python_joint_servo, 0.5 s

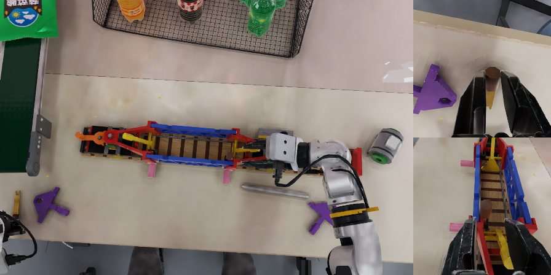R joints -40 -56 27 17 35 1 76, 305 -108 111, 7 87 -48, 100 -5 6, 25. L joints -42 108 -82 10 80 -38 16, 151 401 18, 15 4 -99, -17 98 2, 13. Camera 139 -29 850, 26 1 -97, 3 -100 0
right.servo_j([-0.693, -0.979, 0.471, 0.294, 0.613, 0.011, 1.326])
right.gripper.move(0.025)
left.servo_j([-0.739, 1.883, -1.436, 0.168, 1.399, -0.656, 0.275])
left.gripper.move(0.013)

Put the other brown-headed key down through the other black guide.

right.gripper.move(0.026)
left.servo_j([-0.788, 1.954, -1.397, 0.135, 1.419, -0.750, 0.313])
left.gripper.move(0.000)
